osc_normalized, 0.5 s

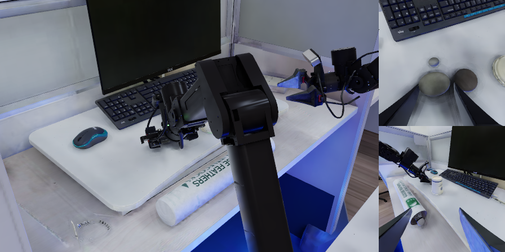R 342 -236 109, 66 73 -17, 75 -67 1, 87. L 507 73 12, 67 -29 -69, -38 -92 2, 64. Camera -117 614 516, 62 -62 -49, -71 -70 0

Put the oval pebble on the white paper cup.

[0.000, 0.000, 0.000, 0.000, 0.000, 0.000, -1.00, -0.003, 0.000, 0.002, 0.006, -0.001, 0.003, -0.23]
